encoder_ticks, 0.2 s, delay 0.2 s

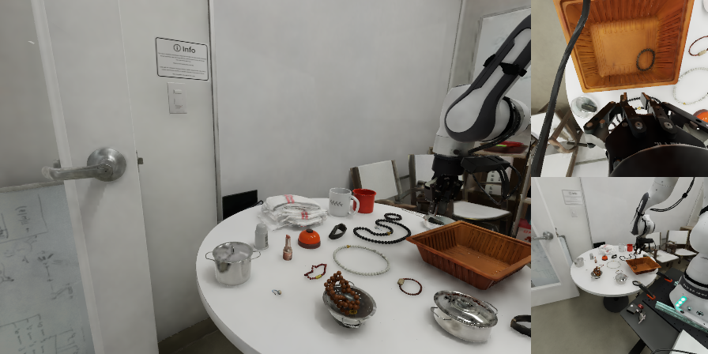R joints -19 28 -6 -128 9 158 -2, 502 -240 122, 5 -1 -100, 49 87 1, 32. Camera 430 639 403, 61 -75 -25, -78 -63 1
1828,2366,1984,597,2146,3849,2020,32

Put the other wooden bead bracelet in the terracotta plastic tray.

1763,2465,2001,787,2130,3755,1893,32
